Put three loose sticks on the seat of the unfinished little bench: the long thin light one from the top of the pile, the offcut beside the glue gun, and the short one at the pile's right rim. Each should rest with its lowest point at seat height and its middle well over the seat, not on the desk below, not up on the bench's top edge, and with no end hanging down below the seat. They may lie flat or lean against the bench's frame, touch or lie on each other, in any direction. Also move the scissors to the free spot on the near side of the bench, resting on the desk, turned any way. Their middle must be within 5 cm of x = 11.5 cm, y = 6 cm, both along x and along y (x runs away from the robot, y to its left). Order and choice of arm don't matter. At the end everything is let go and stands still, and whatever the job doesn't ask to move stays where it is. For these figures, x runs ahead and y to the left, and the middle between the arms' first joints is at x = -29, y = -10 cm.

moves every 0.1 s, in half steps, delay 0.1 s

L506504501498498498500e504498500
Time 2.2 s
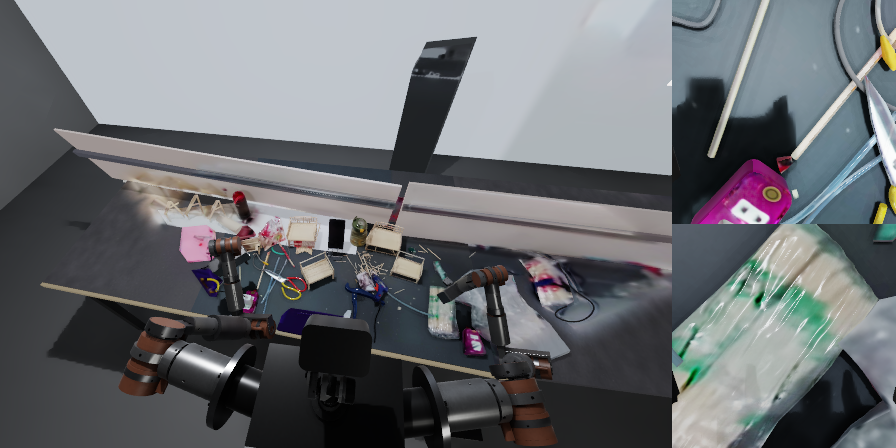C552 R629788379504596529584482550072e656763303 L402785405501596529581482555072e427768332

R500502496 L521514510496492496500e512494503
R500502496 L540532518489484495500e523490504
R500502496 L559546522485478494500e533484505
L577554522481476494500e541480506
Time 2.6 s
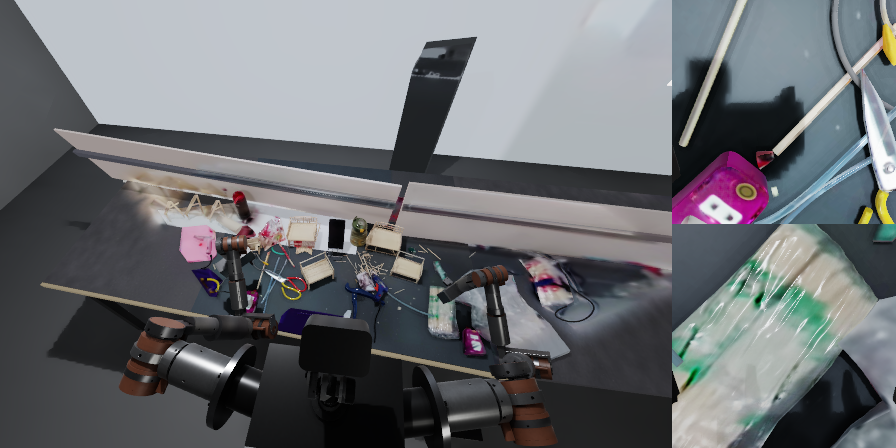C552 R629788379504596529584482550072e656763303 L409793407502598522573484566072e431766332

L590558516479474494500e545476505
L596558512481474496500e545474505
L597556506482478498500e545474503
L595550500484480500500e541474504
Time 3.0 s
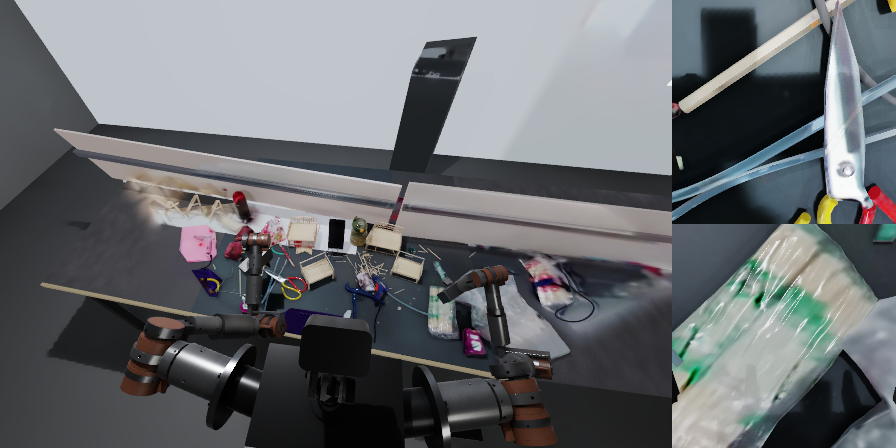C552 R629788379504596529584482550072e656763303 L429806409502600507558493581072e438762333

L584540497488484501500e534478502
L564530495490490503500e532478501
L538516498494494503500e534476500
L512502503e534478498
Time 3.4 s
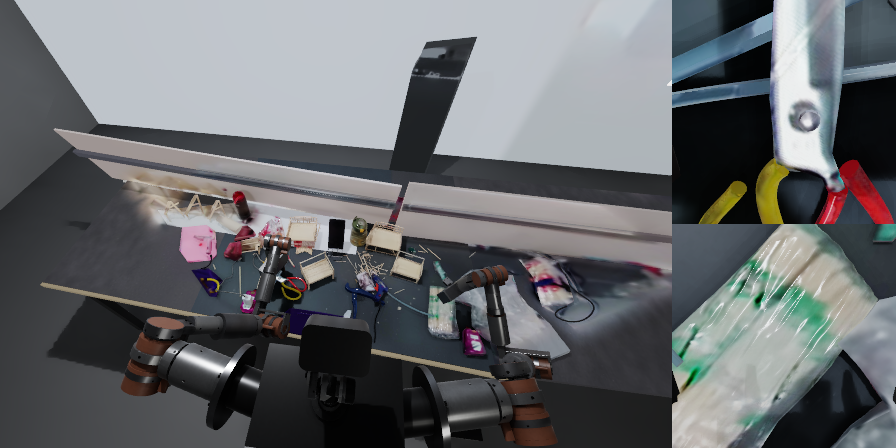C552 R629788379504596529584482550072e656763303 L442814407500600498550501587072e441760334

L502498504e534480496
L500496504e534480494
L500496502e534480496
L500496502e534480494
L500496504e534480496
Le534480496
Le534480494
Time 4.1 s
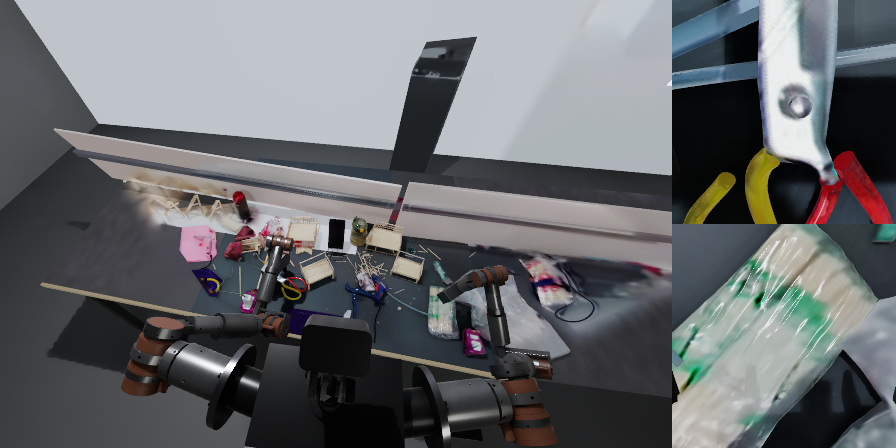C552 R629788379504596529584482550072e656763303 L443813408500600499550501587072e441760334

Le534480494
Le534480494
R500500500500500500460 L500502500500500500474
R500500500500500500460 L502504500500500500474
R500500500500500500474 L504504500500500500491e472516503
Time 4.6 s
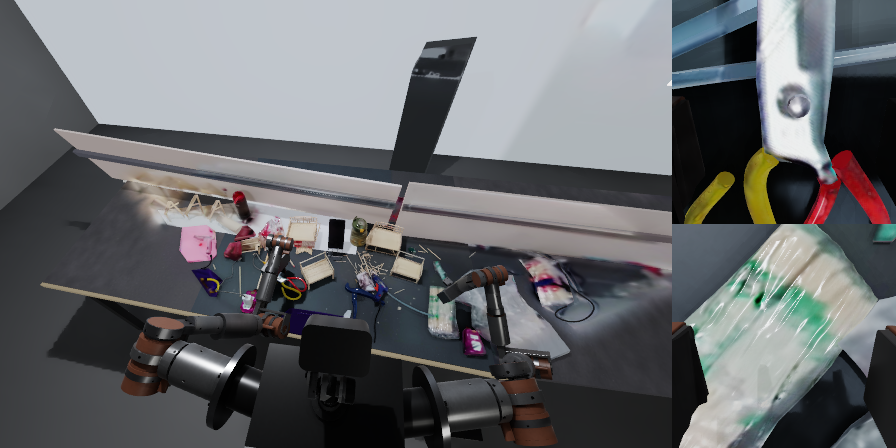C552 R629788379504596529584482550036e656763303 L443813408500600499550501587049e440761334

R500500500500500500490 L504504500e462520506
R500500500500500500495 L496506500
L500504500
Re512492501 L502504500
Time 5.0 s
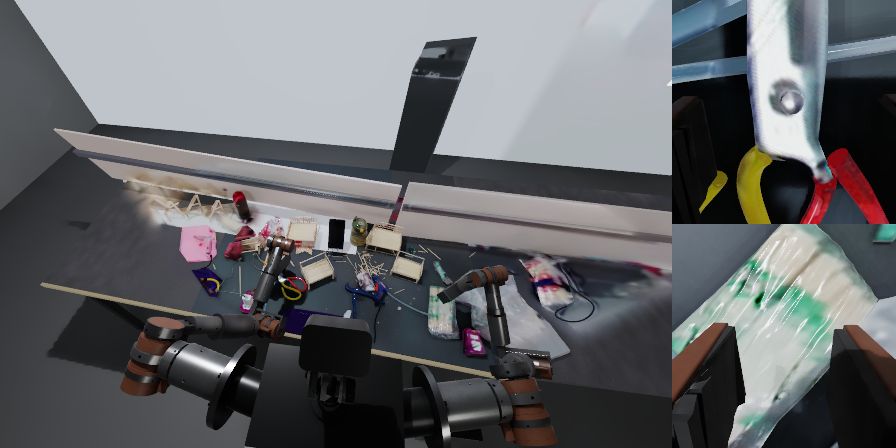C552 R629788379504596529584482550027e657763303 L444814408500600499550501587047e435763335

Re514490500 L502504500e463516508
L504504500e453518511
L496506500
L498504500
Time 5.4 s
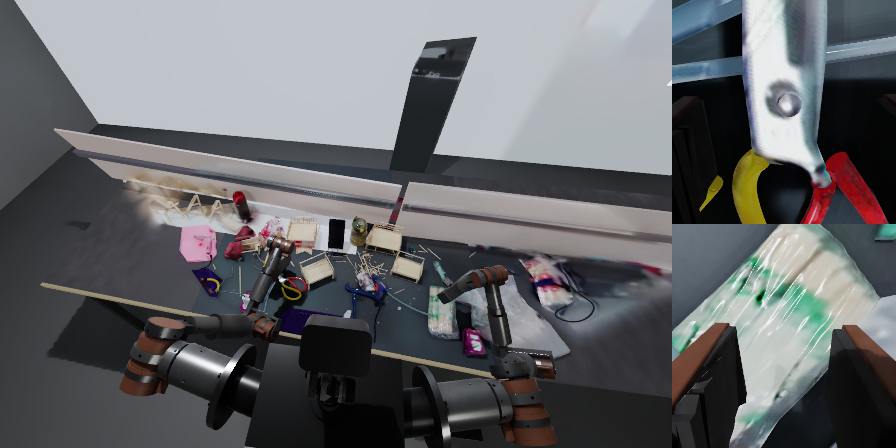C552 R629788378504596528584482551027e658763303 L444815408500600499550501587047e430765336

L502504500e471508507
L502504500e461510510
L496506500
Re514490500 L498506500
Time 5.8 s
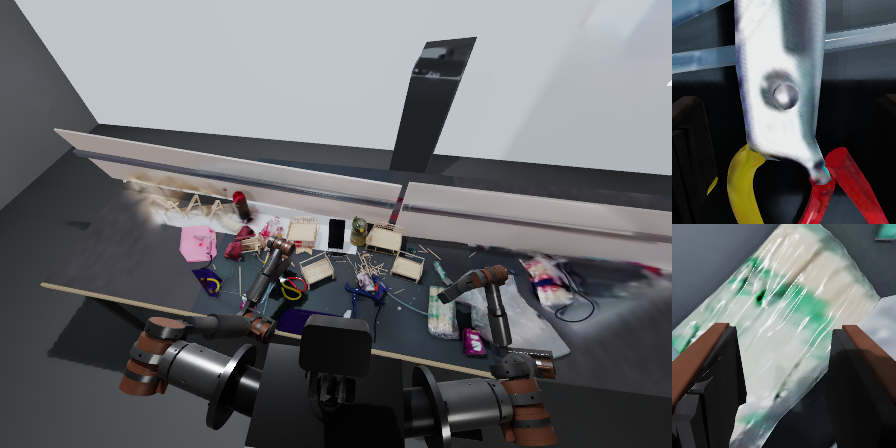C552 R629788378504596528584482551027e658762303 L445815408500600499550501587047e426766338

Re514490500
L500502500e467506510
L500504500e459506512
L496506500
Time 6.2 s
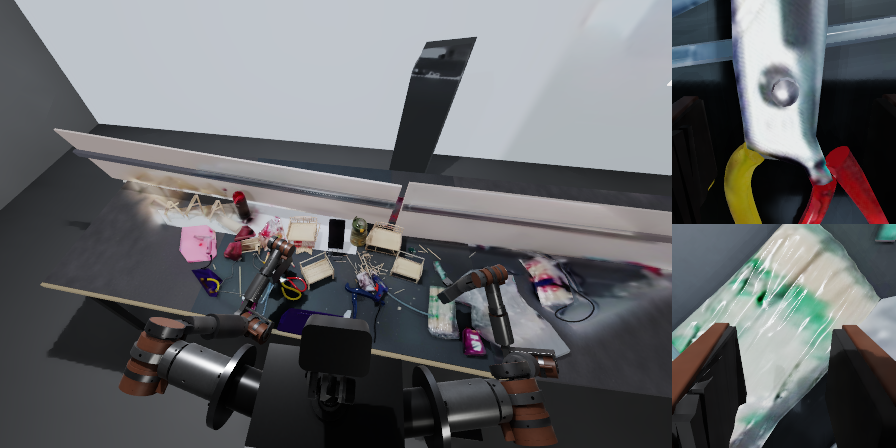C552 R629788378504596529584482551027e659761303 L444816408499600499550501587047e423767338

L502504500
L502504500
L500504498e469504509
Re514490500 L502506498e465504510
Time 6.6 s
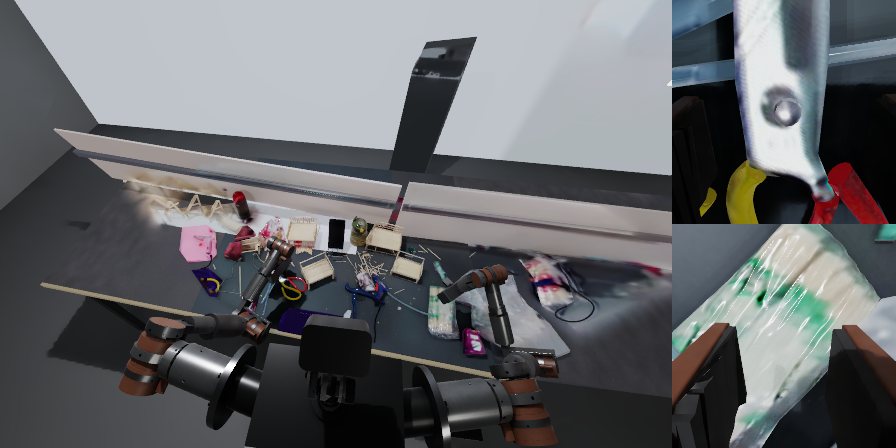C552 R629788378504596529584482551027e660761303 L445817408500600499550501587047e420767339

Re516488500 L498506498
L500506498
L502506498
L502504498e477502509
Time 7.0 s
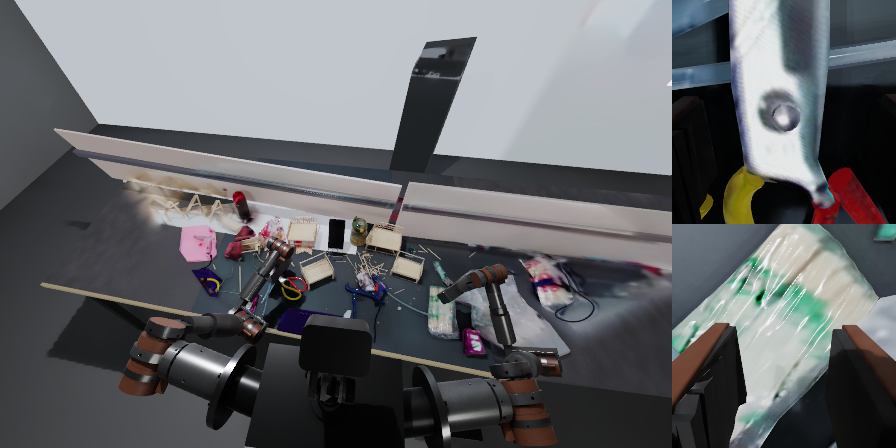C552 R629788378504596529584481551027e661760303 L444817409500600500550500587047e417767340

L502504498e471502509
L498506498
L500506498
L502504496
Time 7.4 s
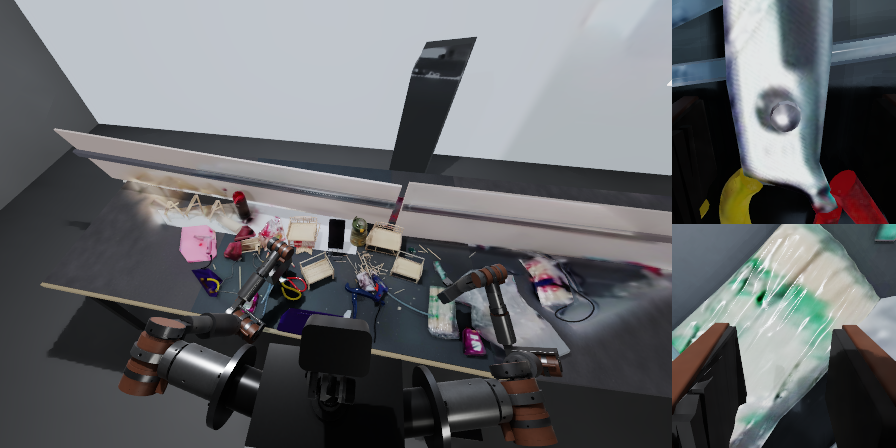C552 R629788378504596529584482551027e662759303 L444818409500600500550500587047e414767341

Re512490501 L502504496
Re514488500 L502506498e479500506
L502506498e477500509
L498506498
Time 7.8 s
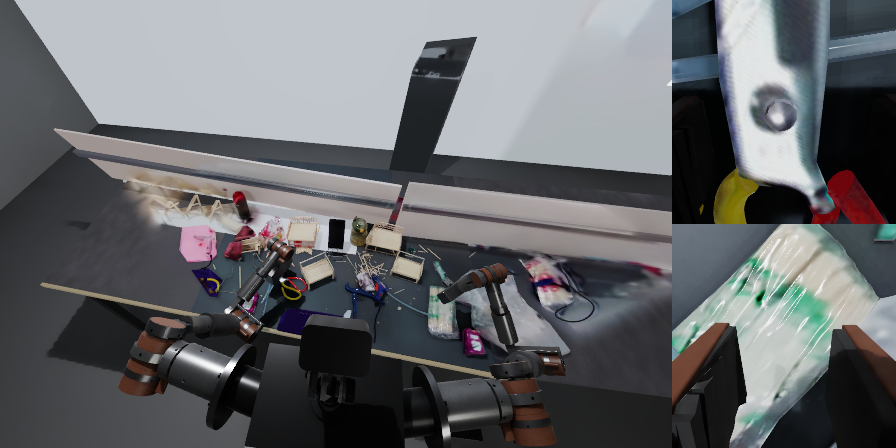C552 R629788378504596529584481551027e663758303 L445819409500600500550500587047e413767341

L500508496
L502506496
L500500500
hold
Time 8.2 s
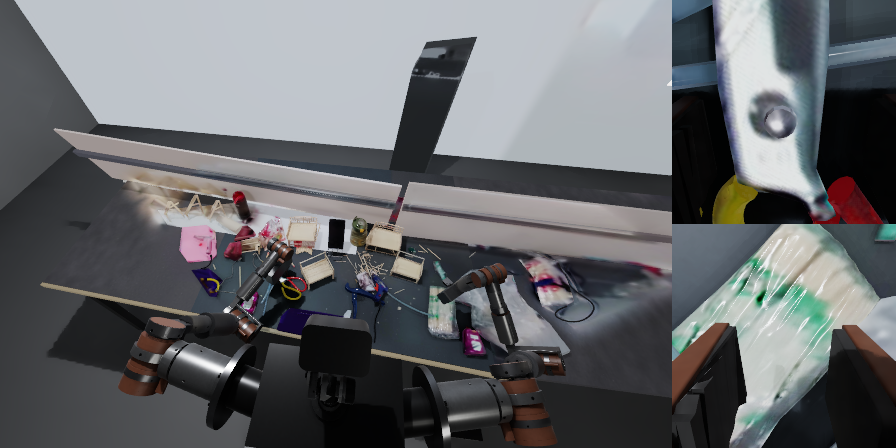C552 R629788378504596529584481551027e663758303 L445819409500600500550500586047e412767342

hold
hold
hold
L502500496500500500460
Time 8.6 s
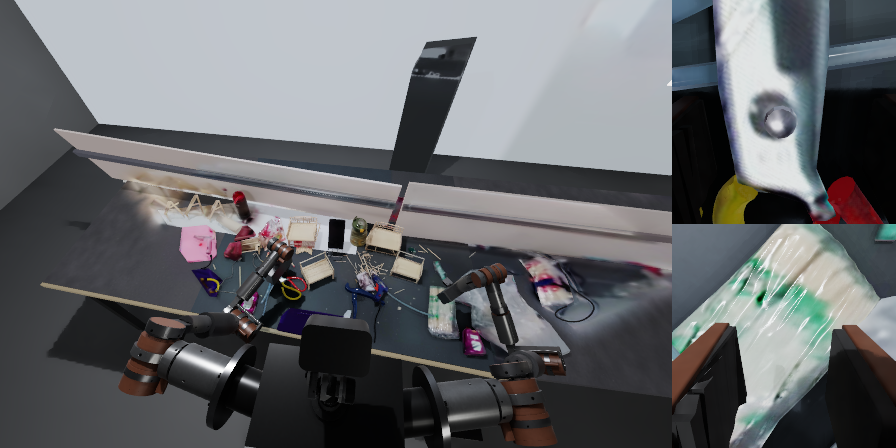C552 R629788378504596529584482551027e663758303 L445819409500600500550500586047e412767342

L502500496500500500460
L500502496500500500468
L500500496500500500471
L500502496498498500471
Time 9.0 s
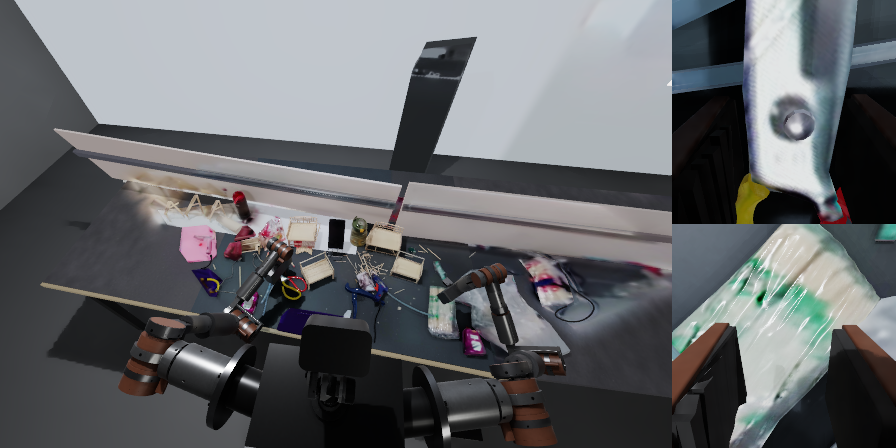C552 R629788378504596529584482551027e663758303 L444819409500600501550499586029e413767342

L502502496498500500471
L502490498
L502478498
L496486496500514500490
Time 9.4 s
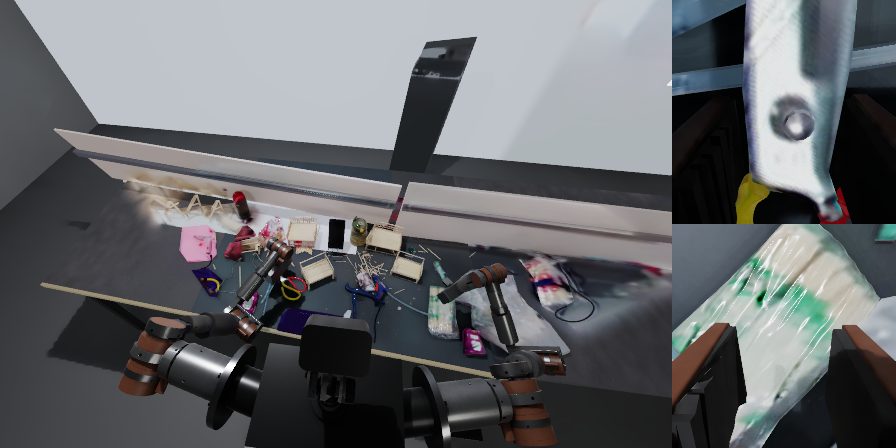C552 R629788378504596529584482551027e663758303 L444818409499600500550501586029e412767342

L490496497500530500490e461498512
L492486497500520500490e469496515
L496474496
L508452463
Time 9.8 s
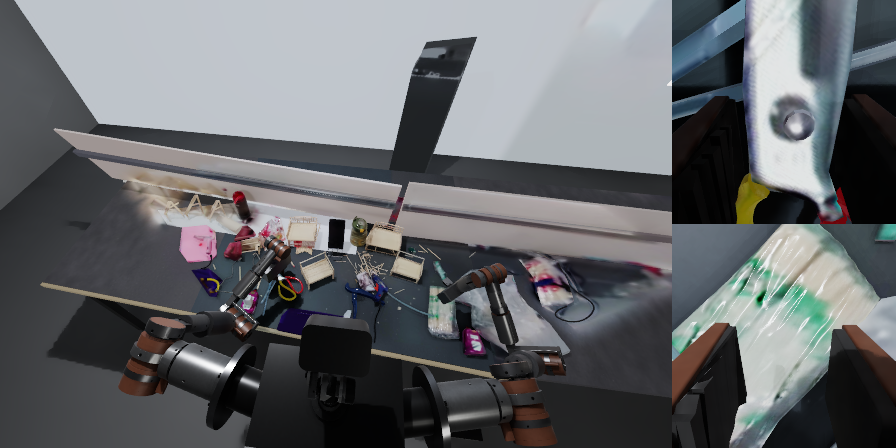C552 R629788378504596529584482551027e663758303 L442813409499600501562500579029e409767343

L515434430
L519432415498484498490
L519432415498468498490
L515462450500482498490
